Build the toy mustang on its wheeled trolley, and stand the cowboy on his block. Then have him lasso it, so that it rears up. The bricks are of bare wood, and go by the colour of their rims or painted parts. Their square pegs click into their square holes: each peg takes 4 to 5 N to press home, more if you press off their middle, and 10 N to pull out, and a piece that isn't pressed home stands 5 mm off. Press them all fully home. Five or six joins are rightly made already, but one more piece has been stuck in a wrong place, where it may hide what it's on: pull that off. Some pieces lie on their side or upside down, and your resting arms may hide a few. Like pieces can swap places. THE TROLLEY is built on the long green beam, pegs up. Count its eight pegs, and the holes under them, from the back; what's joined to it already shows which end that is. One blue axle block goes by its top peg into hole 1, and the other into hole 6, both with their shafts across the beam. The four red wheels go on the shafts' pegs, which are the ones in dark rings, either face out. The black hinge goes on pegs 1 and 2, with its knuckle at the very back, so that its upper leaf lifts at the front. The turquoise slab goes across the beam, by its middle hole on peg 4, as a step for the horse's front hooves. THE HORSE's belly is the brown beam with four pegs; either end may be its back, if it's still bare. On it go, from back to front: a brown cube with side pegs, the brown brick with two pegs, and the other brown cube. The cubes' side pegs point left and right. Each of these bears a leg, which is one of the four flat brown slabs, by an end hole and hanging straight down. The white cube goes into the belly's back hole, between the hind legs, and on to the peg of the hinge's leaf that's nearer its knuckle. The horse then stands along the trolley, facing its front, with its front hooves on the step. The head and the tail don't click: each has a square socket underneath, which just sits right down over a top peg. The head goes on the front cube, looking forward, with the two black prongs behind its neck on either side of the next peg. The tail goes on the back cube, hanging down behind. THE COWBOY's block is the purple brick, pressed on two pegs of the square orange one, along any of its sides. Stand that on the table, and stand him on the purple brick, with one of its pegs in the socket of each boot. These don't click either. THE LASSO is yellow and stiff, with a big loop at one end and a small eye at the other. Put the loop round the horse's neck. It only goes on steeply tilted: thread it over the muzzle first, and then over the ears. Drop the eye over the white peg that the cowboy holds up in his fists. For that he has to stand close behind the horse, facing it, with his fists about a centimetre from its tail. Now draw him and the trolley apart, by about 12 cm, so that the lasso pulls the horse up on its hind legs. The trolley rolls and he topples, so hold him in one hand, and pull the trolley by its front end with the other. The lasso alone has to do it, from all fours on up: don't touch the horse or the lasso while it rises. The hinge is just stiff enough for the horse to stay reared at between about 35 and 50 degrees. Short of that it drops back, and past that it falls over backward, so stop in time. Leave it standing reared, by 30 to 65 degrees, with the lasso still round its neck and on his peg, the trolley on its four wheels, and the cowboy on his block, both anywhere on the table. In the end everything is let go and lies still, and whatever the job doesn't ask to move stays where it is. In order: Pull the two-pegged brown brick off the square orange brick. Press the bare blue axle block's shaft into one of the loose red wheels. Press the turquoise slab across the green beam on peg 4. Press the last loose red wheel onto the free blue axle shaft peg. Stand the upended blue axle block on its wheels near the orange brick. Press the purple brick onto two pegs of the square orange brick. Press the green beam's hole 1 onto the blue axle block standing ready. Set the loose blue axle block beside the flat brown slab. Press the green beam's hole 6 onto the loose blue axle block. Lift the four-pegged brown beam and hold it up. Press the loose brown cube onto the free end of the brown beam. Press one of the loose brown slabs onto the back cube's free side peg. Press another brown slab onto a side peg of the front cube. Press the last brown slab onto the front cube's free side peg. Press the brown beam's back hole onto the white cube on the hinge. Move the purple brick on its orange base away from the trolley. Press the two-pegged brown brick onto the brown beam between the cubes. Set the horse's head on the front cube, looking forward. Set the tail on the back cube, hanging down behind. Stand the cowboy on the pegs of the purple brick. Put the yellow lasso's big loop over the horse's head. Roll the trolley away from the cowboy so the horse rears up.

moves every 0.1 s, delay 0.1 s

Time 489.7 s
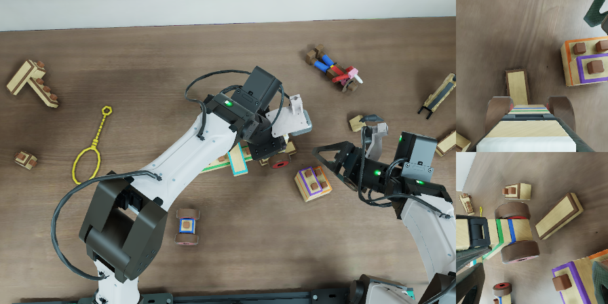C570 R550697320432555549557581487074 L527697329554583511524497403031

L484484470507518490490
L486484471507518489490
L486485472507518489490
L485489471506517490490
L489487477506514490490
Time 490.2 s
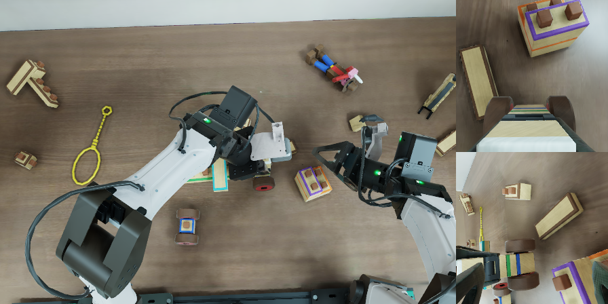C570 R550697320432555549557581487074 L518703316558581498506493400031

L495489484507512490490
L499489490508509490490
L499490492507507491490
L499489494506506492490
L500487496507505492490
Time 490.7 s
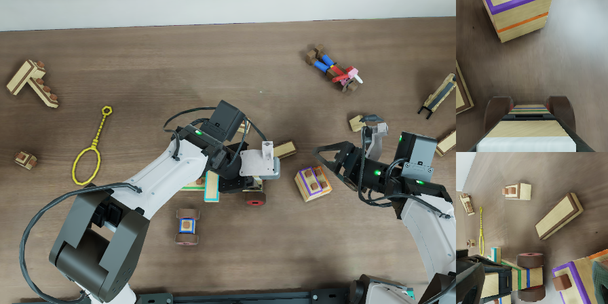C570 R550697320432555549557581487074 L515708310561579492495493400031

L499489496506504493490
L497491495505504494490
L496494495505503495490
L496496494504503496490
L495497495504502497490
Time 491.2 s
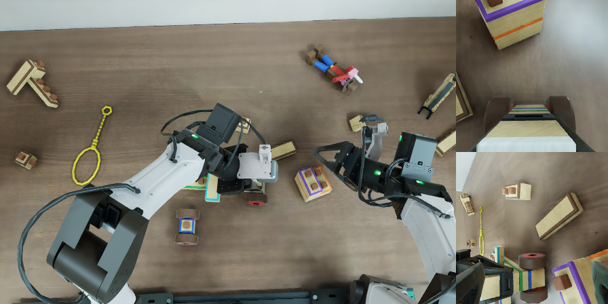C570 R550697320432555549557581487074 L516709310565575491491497400031

L495496496503501498490
L495496496
L495496496
L495496496
L495496496
L495496496
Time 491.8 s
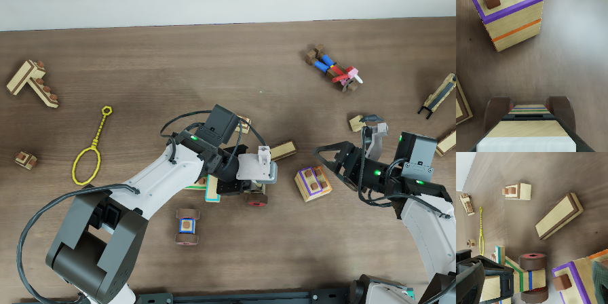C570 R550697320432555549557581487074 L516709309566575492490498401031

L496496497
L498496499
L500496499
L501496499
L501496499
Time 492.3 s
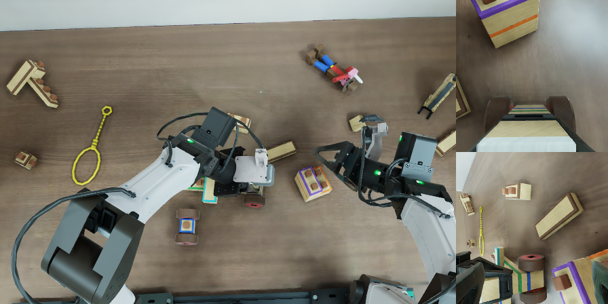C570 R550697320432555549557581487074 L515709309566575492490499401031

L501496499
L501496499
L501496500
L501496500
L501496500
L501496500
L501496501
L501496501
L501496501
L501496501
L502496501
L502496501
L501496501
L502496501
L502496501501501500514
L502496501501501500512
L502496502501500499510
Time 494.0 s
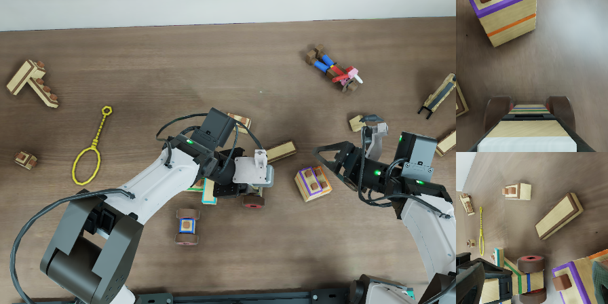C570 R550697320432555549557581487074 L514709308565575492490498401037

L502496504
L502496504
L503497503
L503497503
L503497503
L496485506503501499500
L489472508504501498500
